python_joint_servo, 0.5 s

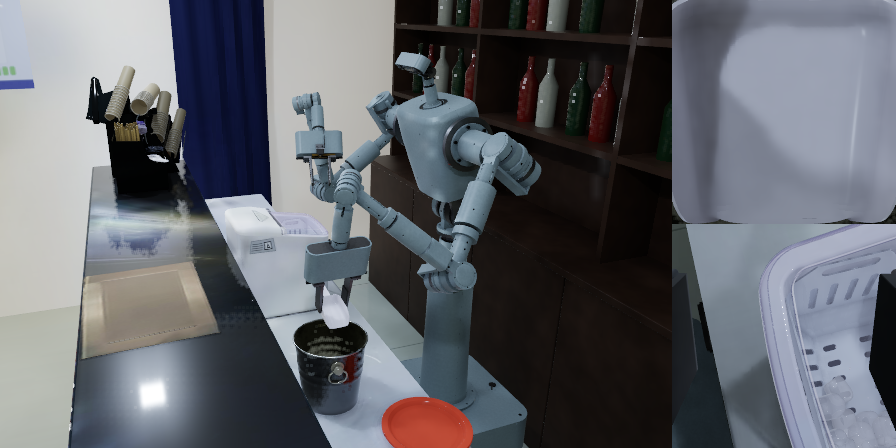R joints 162 -96 -88 -112 54 139 -21, 375 -104 418, 16 61 -78, 97 -26 0, 48. L joints -146 -65 104 -98 -51 121 57, 536 453 272, 2 -24 -97, -100 -6 -1, 61. Camera 972 1676 953, -32 -88 -34, -94 34 0
right.servo_j([2.834, -1.671, -1.539, -1.953, 0.951, 2.429, -0.372])
right.gripper.move(0.048)
left.servo_j([-2.542, -1.139, 1.811, -1.711, -0.898, 2.118, 1.001])
left.gripper.move(0.061)

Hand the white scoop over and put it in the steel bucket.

right.gripper.move(0.049)
left.servo_j([-2.388, -1.112, 1.808, -1.606, -0.816, 1.909, 1.146])
left.gripper.move(0.054)
